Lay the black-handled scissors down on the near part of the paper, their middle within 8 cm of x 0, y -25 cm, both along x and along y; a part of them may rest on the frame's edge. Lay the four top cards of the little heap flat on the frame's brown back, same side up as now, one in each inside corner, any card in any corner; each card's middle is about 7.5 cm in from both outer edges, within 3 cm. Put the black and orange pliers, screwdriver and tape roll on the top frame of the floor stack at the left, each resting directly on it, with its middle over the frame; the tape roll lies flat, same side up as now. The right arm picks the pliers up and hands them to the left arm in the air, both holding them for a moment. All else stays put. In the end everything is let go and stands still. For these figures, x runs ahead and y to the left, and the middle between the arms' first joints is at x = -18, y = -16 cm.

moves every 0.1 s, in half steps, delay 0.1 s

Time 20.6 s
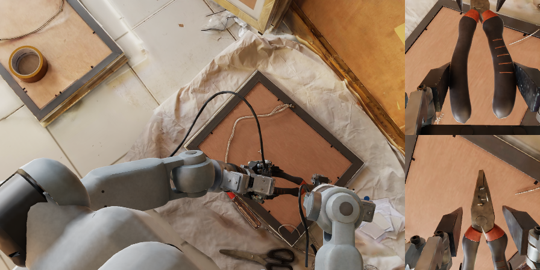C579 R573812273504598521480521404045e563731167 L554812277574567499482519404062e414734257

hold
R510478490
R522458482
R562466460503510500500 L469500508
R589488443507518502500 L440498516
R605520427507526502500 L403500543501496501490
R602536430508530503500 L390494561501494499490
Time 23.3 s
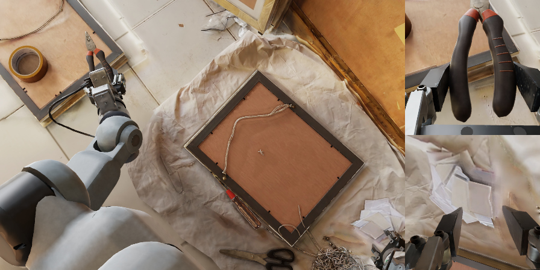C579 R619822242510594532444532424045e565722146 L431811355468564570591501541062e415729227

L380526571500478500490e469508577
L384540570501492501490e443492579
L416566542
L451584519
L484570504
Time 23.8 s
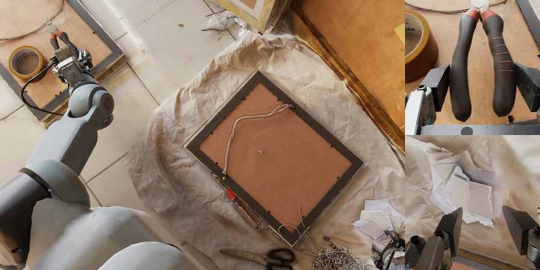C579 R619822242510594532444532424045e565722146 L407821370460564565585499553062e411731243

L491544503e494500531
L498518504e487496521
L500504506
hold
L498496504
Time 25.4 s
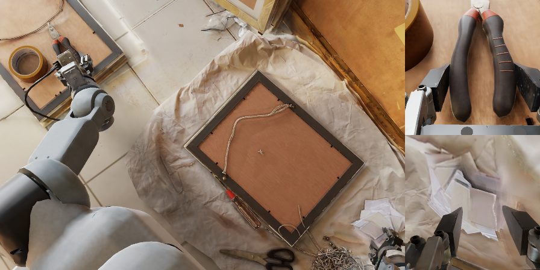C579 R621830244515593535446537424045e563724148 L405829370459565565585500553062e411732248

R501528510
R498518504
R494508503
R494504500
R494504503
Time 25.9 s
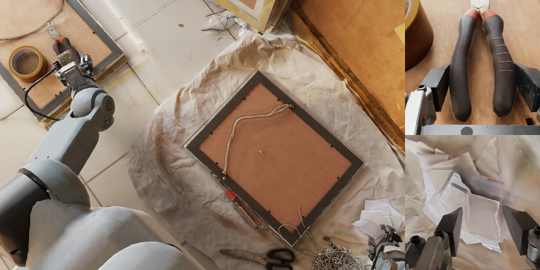C579 R622834245515593534446537424045e563726152 L405829370459565565585500553062e411732248

R494502503
R493502501
R496502501
hold
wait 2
R499500499501500499474 L500500500500500500514
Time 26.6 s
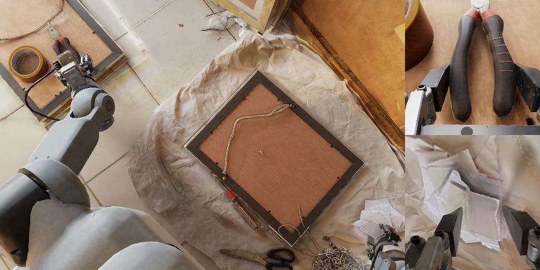C579 R621834246515593534446537424045e563726152 L405829370459565565585500553062e411732248

R500500500501500499474 L500500500500500500514
R499500499500500500482 L500500500500500500513
R503498500500500500489 L501502499500500500505
R503498500501500499489
R503500500501500499489
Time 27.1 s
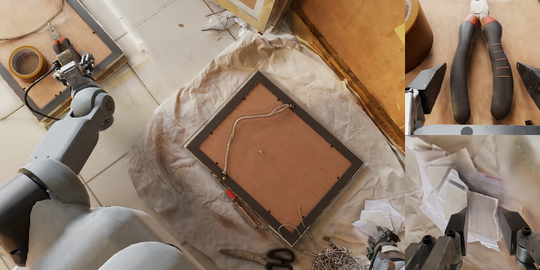C579 R621834246515593535446537424032e563726152 L405828371459564565585500553076e411732248

hold
R501480499 L500468497
R501460499 L502434496
R503442503 L507414496
R501436504 L514414492e459474478
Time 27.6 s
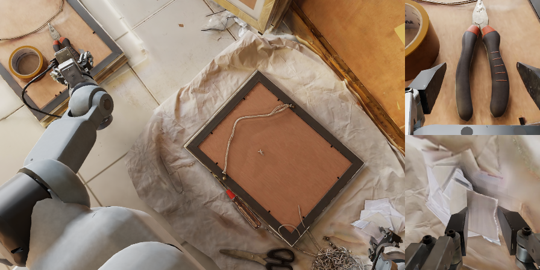C579 R621830245515593534446537424032e563725150 L406821370459565564585501553076e409730246

R501458504 L513448493e471482489
R501484504 L507480502
hold
hold
hold
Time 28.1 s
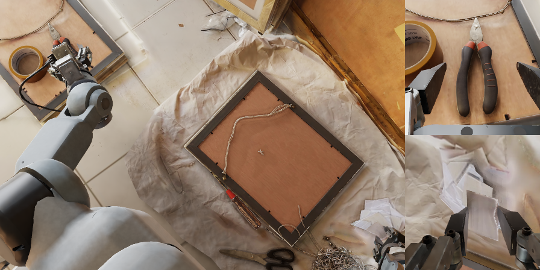C579 R621823246516592535447538424032e564723147 L407812369459564565585500553076e404728243

hold
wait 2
R478498526501496499490
R458498551501490499490
R425496589507478499490
R414494604509470495490
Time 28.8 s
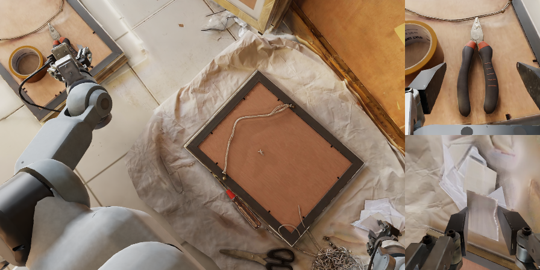C579 R616823252515592537451539422032e563725150 L407812369459564565585500553076e404728243

R404494614509462495490
R403494615511458495490e485526551
R408494613513458493490e485524553
R406498607511458495490
R406498607510456493490
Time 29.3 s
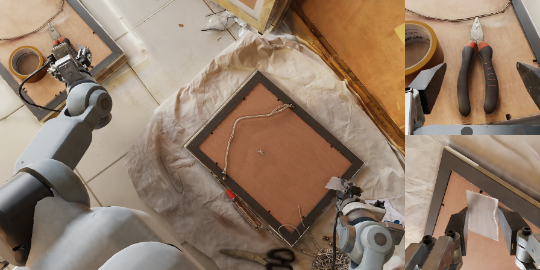C579 R593822280505587549481549415032e560730161 L407812369459564565585500553076e404728243

R407498608510456493490
R406500607509460495490
R410500606507464493490e488514583
R409498607506470494490e481514587
R409498607506476497490
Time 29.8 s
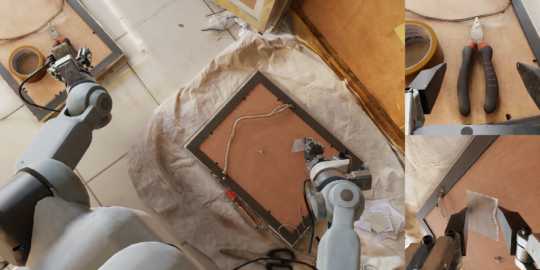C579 R570821307492583555514556418032e559734179 L407812369459564565585500553076e404728243

R410502606503488497490
R411506604
R422528586
R443548565
R477558525e502486554
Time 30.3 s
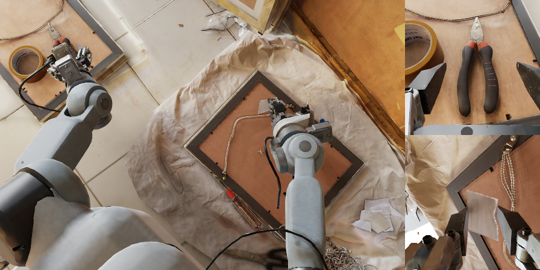C579 R548822333489581558521559422032e552735202 L407812369459564565585500553076e404728243

R493548501e518486530
R510528493
R506514494
hold
hold
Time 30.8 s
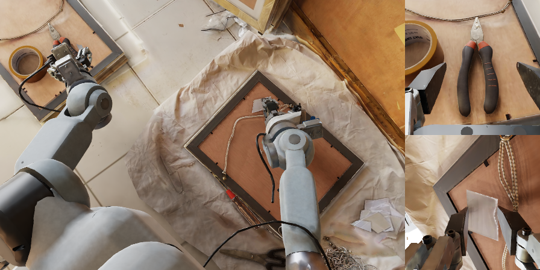C579 R546830335489582556521557421032e552733209 L407812369459564565585500553076e404728243

hold
hold
R500500500500498500514 L527496482500500500460
R500500500500498500508 L555490462500500500460
R503468492500500500506 L596486438499512499470
R506438483e538498461 L615480426497520500490e478478468
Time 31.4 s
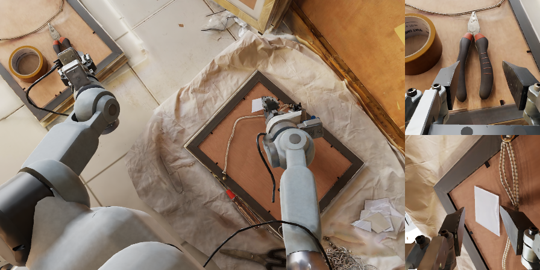C579 R546829334489582556522557421040e553733207 L414811364460564565585501552042e404727241

R534430451500504500500e552498428 L621480418497542503500e440454475
R558440419497506497500 L625478422496562504500
R576470397492514497500 L608482419493570507500
R579488394490518496500 L608480425493574507500
R579498394487522495500 L598482429494576508500
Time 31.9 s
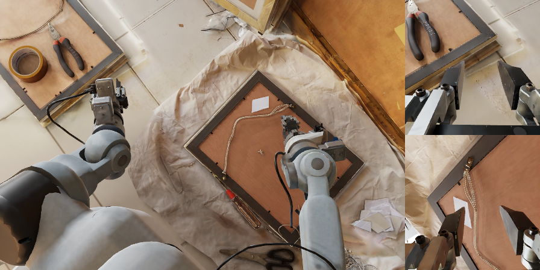C579 R559819316495585552516552416040e563732189 L443807345490566575600506508037e390715237

R582504389486526494500 L593484430494576508500
R583500393486526494500 L585492433494574508500
R582504391483526494500e493496435 L582496432493574507500
R584502391483528494500e487498440 L576502432493574507500
R582504389485528495500 L574504432494574508500e477454589
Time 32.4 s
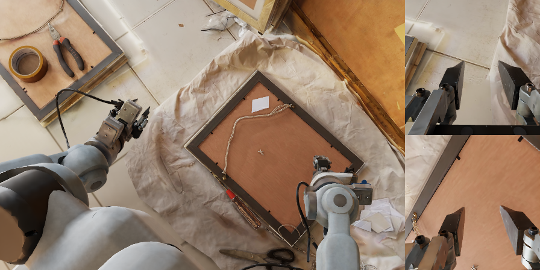C579 R580820288510592538498539408040e565730171 L466804328534571562581511443037e374697253

R589506387486526494500 L569512431494574508500e491468589
R587506389486524494500 L571516432496574507500
R586506387486520494500 L568520438496574507500
R584504389489518494500e497484448 L568522435494574508500
R570504408494512497500e494486453 L569522436497572508500
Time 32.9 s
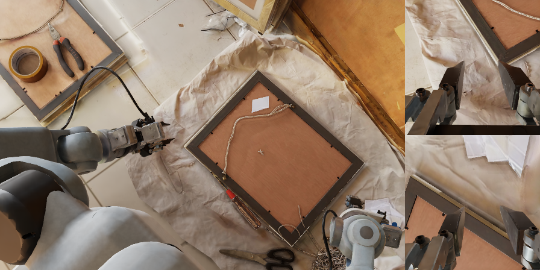C579 R602822259521595523480527406040e566726158 L484808309560577524525510404037e373691277

R551504429 L574520435496572507500
R529502464 L578522431496574507500
R513500485 L582522435497574506500
L591524427494570506500
L598526420494570506500
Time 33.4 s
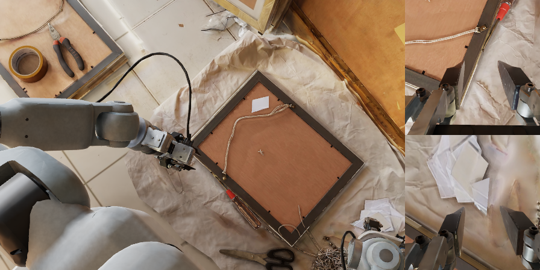C579 R610823248523595520477526406040e566724150 L502815289554581479458505409037e388701294

L605526416496564504500
L605526416497556503500
L586522428499530501500
L568518449500508500500
L529512472
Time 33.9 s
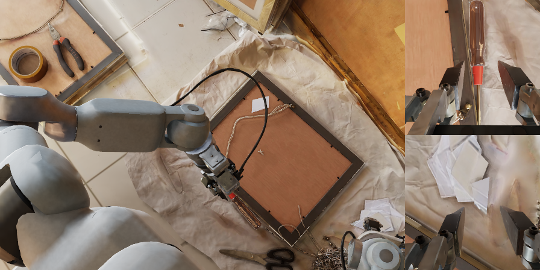C579 R610823248523595521477526406040e566724150 L524821268537582456424500435037e413721299

L513500490
L504500504
L504498504
L504498504
L504498504
L503500503
hold
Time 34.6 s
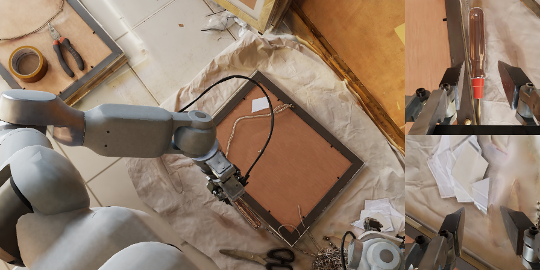C579 R610823248523595521477526406040e566724151 L526822266536582456423499436037e417723297

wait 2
R504522504497500497492 L519518482
R508544511497500494492 L533538465501496499500
R505552511496502496494 L532544455
R507548504 L515546464
R510536504 L498530474
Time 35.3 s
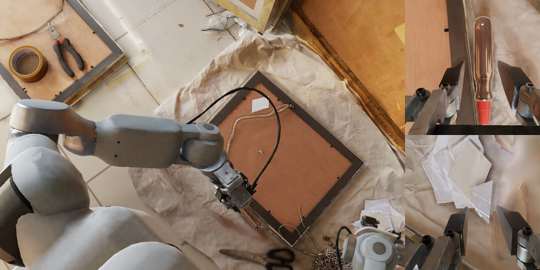C579 R612830250526595519477525406033e565726155 L532828261538582457425501434037e421727294

R506530503 L485512476
R501518501 L482504481
R499508501 L485504484
L493512493
R497502503 L496518496
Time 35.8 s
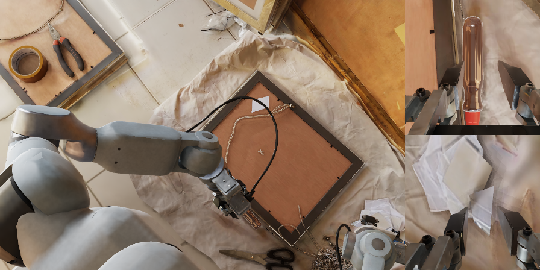C579 R614834250526595518476525406033e565727158 L531831257538582457425501434037e421728291

R496502501 L497520497
L500516497
L500508497
L500502497
L500500494
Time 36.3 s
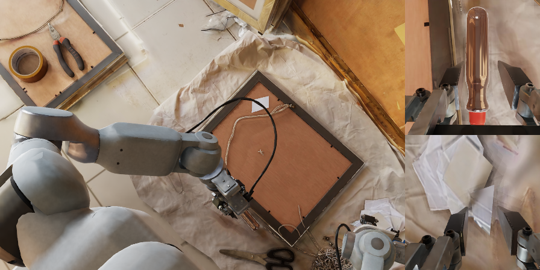C579 R613835250526595518477525406033e565727158 L530834258538582457425500434037e422729291

L500500494
L500500494
L499500496
L500500497
R500500500500500500477 L500500497499502501463
R500500500500500500477 L500500497499502501463
R500500500500500500484 L501500501500500500475
R500500500500500500489 L500500500500500500475
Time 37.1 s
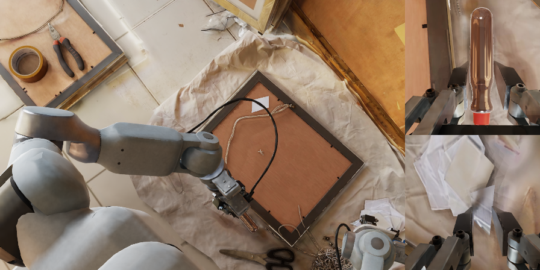C579 R613835250526595519477525406021e565727158 L530834257537582457424500435026e423729291

R500500500500500500489 L500500500500500500475
R500500500500500500489
R500480500 L500470500
R500460500 L500440500
R504442502 L504422502
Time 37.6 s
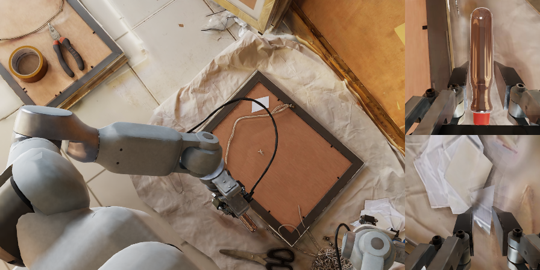C579 R612833250525595518477524406021e565727157 L530831257537582457424499435026e422728292

R506436503 L506420500
R504458504 L504450499
R504482504 L504480499
hold
R503498497
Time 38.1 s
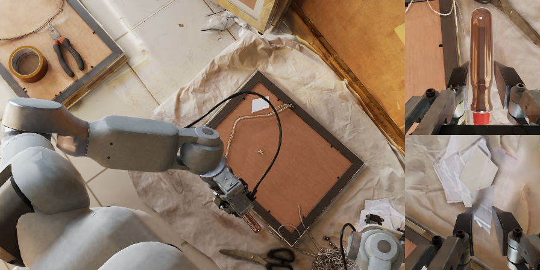C579 R613824250526595519477525406021e567725154 L531819257537582457424500435026e418725294

R504498499
R504498499
R504498499
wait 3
R473498515501496501490 L480496525500490500490
R444498531501490501490 L458492549500480500490
R404498553506482503490 L429490582501462501490
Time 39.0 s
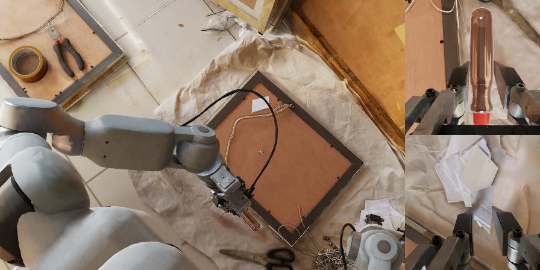C579 R611823252526595519478525406021e566725154 L528819260539582458427500431026e413723294

R380500565508476506490 L417482593500450500490
R368498571510468507490 L406484601500440500490
R370496572510464507490e467522515 L409482601500434500490
R371496571510464507490e466522519 L407484594500430500490
R370496569510464510490 L410484594501428501490
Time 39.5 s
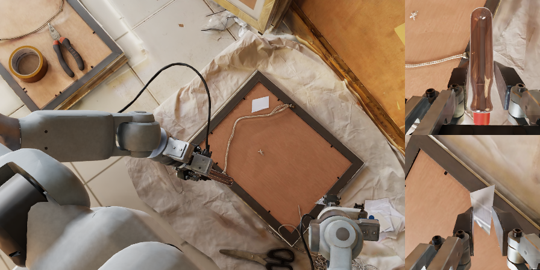C579 R583822268515594531500531405021e561729157 L507815286555582483471500404026e389708287

R373496567510464507490 L412486587499428501490
R375496569511464506490 L417484587500428500490
R370496569510466507490 L420484585500426500490e467488390
R374496568508470506490e465524545 L423484582500426500490e483502381
R374496568506474506490e455526551 L422486586500426500490
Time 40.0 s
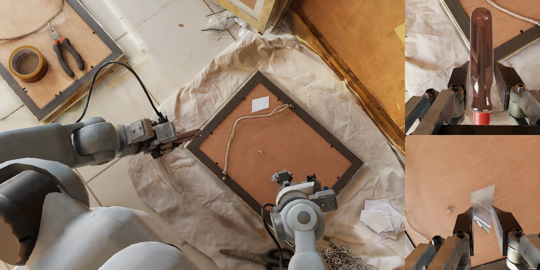C579 R552821284499591541526540412021e555733165 L486811309553582520537499407026e376700266

R373498567506480506490 L425486586501426501490
R376504564503490503490 L425488586503426500490
R376508564 L427488586501426499490
R397530552 L423492590500426500490
R427554537 L427488595501426499490e569564453
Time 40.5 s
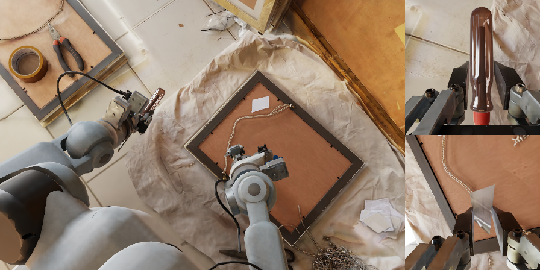C579 R521821302491589544534544417021e543739179 L466809330528583549587500450026e383708241

R470558512e502500537 L424492597504426499490e573566480
R487544501e521496524 L420496599503426500490
R504522499 L417498601501426499490
R502510496 L414496607501426499490e588572551
L410498608501432499490e569556584
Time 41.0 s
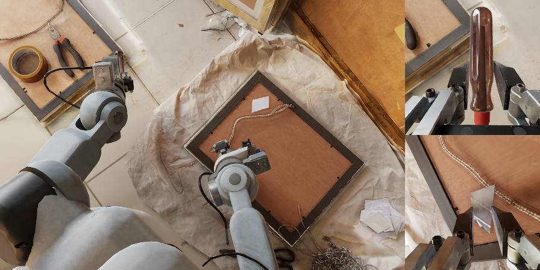C579 R515830305491590543534543416021e542739187 L445808354491582556599500515026e404726237

Re525494509 L410500611501438501490
Re529494511 L407508608501446501490
L413514608501454499490e537518614
L409536601500474500490e501496608
R496502498 L410550597499492501490
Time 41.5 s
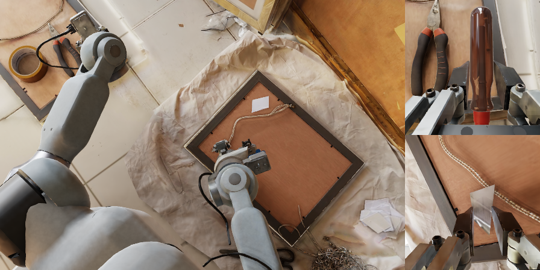C579 R515830305492590543534543417021e545739188 L423809382467582547581499558026e418735260

Re525494512 L437580552
Re529492513 L463594525
R506500500 L490580501
L493552496
L499520501
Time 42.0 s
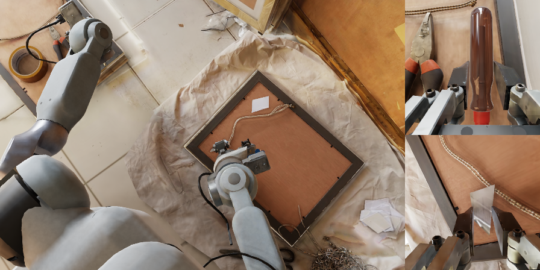C579 R515830305491590543534543417021e548738189 L412826392466582546580500560026e419733274

L500506500
hold
hold
hold
hold
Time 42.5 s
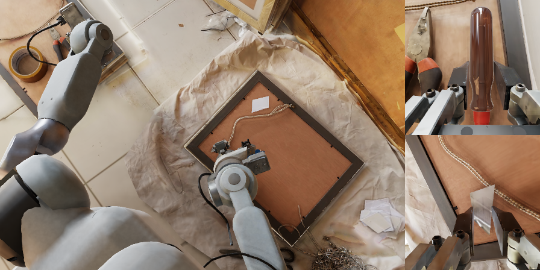C579 R515831304491590543534543417021e548738189 L412828392466582545580500560026e419734275

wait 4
R500500500500500500514 L500500500500500500515
R500500500500500500512 L500500500500500500515
R500500500500500500510 L500500500500500500513
hold
hold
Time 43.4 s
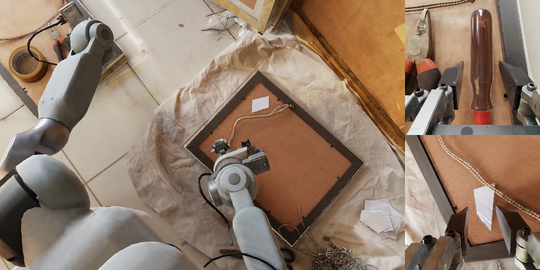C579 R515831304491590543534543417031e549738189 L412828392466582546580500560039e419734274

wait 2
R503468494 L500472497
R507436490 L502444493
R546426476499506501500 L518422461
R584432461499512501500 L533416427
R620464446494524503500 L547426399
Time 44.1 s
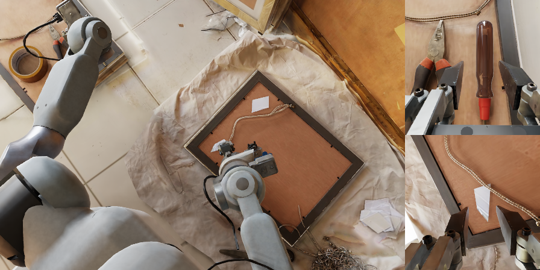C579 R521821300492591541532542415032e553736184 L413816387465582545579501561039e416733268

R621486445491532505500 L548430396
R627500442489540505500 L549440389
R629504441487544504500 L548442391e471480412
R627504442486546505500e494498467 L540452412e463476438
R627506442484548504500e489500477 L531462434
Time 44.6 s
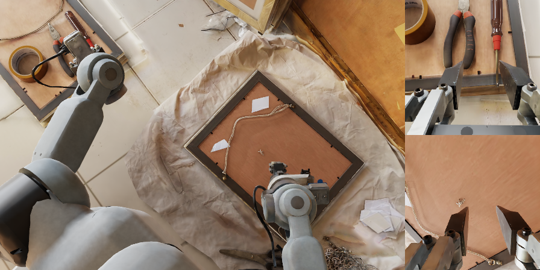C579 R552819285500594533501533406032e561733171 L424801361465582545579500561039e413732245

R629506441483550505500 L518482464
R629508438484550507500 L509496486
R636508439486550505500 Le471488514
R634508438484548504500 L499500496e466484516
R631508438484544504500
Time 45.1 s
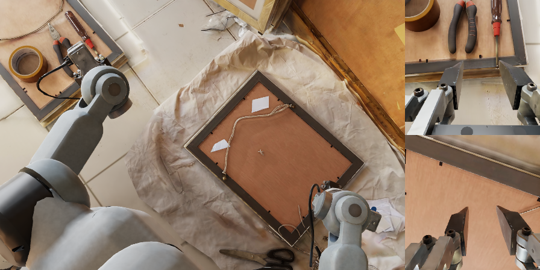C579 R583820269506598518459519411032e562731168 L427798354466582546580499561039e408730241

R633506439486540505500 L500502497
R634508435487536504500
R634508435489532503500e529488519 Le477490514
R606508446493518501500e524488510 Le476488515
R579506461499508501500
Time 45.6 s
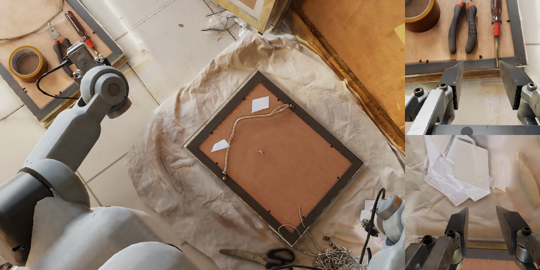C579 R615822255507600505434508425032e569729172 L427797354466582546580500560039e406728243

R539504480 L502502496
R516502490
hold
hold
hold
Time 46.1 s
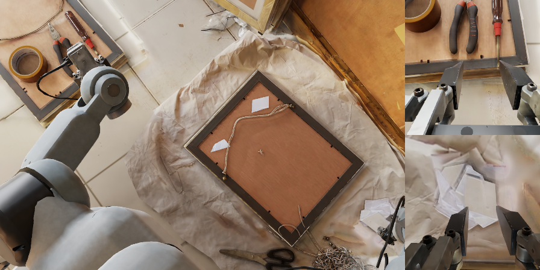C579 R623823251506600504432508427032e572727172 L427798354466582546580500560039e404728243

hold
hold
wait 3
R500522503496500498527
R500544506493502496527
R497552503493502498519
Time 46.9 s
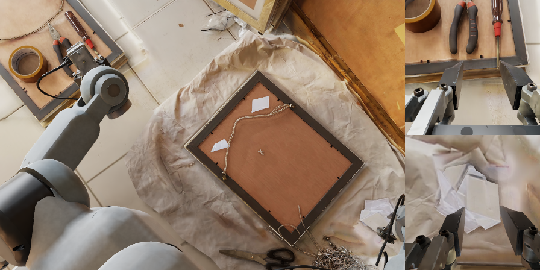C579 R623825252508600504432508427047e571727174 L427798354466582546580500560039e404727243

R499550496494502500505
R504538493
R500530494
R500516497
R500506497
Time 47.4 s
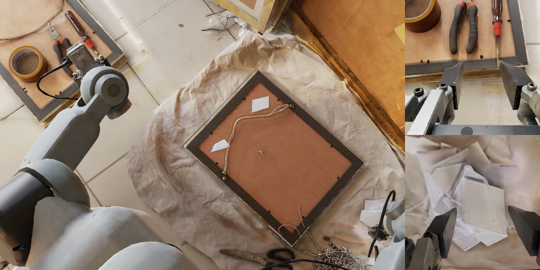C579 R623834252508600501431506428058e570729180 L427798354466582546580500560039e404727243

hold
hold
R499500499500498500474
R499500499500498500474
R499502499500500500481
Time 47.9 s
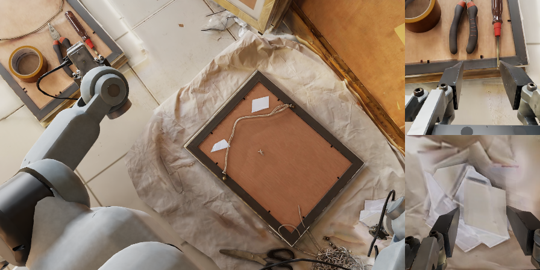C579 R623835252508600501431507428048e570729180 L427798354466582546580500560039e404727243

R499502496499500499488
R499502496500500500488
R500502497500500500488
R500482497
R500462497
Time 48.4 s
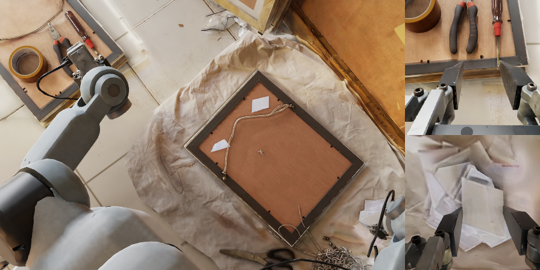C579 R623834252508600501432506427044e570728180 L427798354466582546580500560039e404727243

R504442504
R505432511
R505456511
R505482509
R501494504
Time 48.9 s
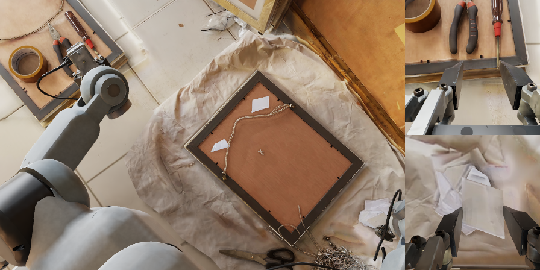C579 R623824251508600501432506427044e572727176 L427798354466582546580500560039e404727243

R503496503
R504494504
R504496502
R503498503
R501498501
hold
R474498505500498500490
R449496510501494501490
R406496518503486503490
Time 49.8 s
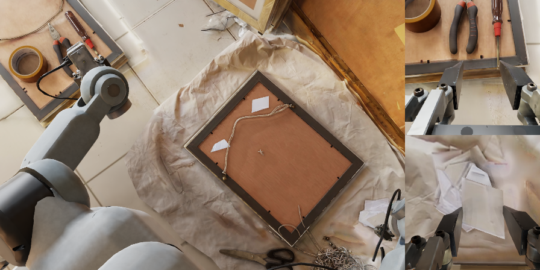C579 R621823252509600501432507427044e570728174 L427798354466582546580500560039e404727243

R381496523504482502490
R366496525504478502490
R365494527506476503490
R365492527507476502490
R365492527506478503490
